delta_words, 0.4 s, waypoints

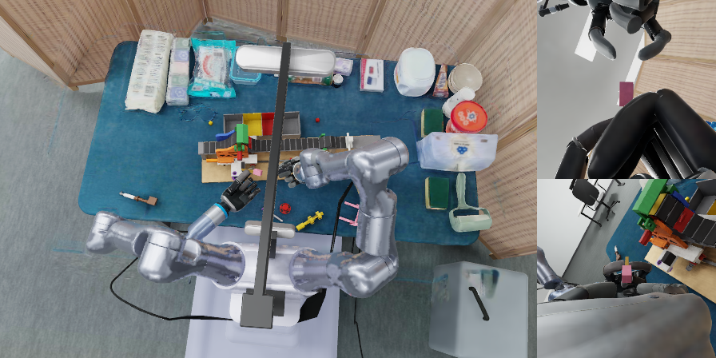R 9 1103 354, -91 39 11, 39 76 51, 25, tips -11 100 117, -23 128 134, -28 81 85, -45 82 78, -63 85 73. L -58 1129 370, 36 -65 66, 41 75 52, 5, tips -7 96 111, 14 109 142, 16 84 79, 34 89 74, 51 87 66. Camera 1304, 0 96 29, 100 0 0

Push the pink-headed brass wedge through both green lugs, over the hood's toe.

R left 11 down 4 away 1 tipaway 1 cw 1 tipright 1 open 7t500500500i500500500 L left 1 up 1 away 1 tipaway 0 close 5t500500500i500500500m500500500
